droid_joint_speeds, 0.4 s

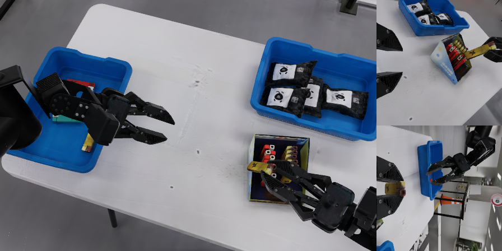R joints -13 -43 44 -98 -26 -9 30, 405 1 171, 33 93 -19, 94 -31 10, 23. L joints -17 57 -28 -79 -3 -37 -51, 441 241 143, 26 -73 -63, -80 20 -57, 36. Camera 126 82 874, 42 14 -90, 31 -95 0

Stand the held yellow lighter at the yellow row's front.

[0.26, -0.22, -0.10, -0.61, -0.17, 0.62, -0.70, 0.89, -0.35, 0.05, 0.08, 0.19, -1.25, -0.65, 0.20, 0.66]
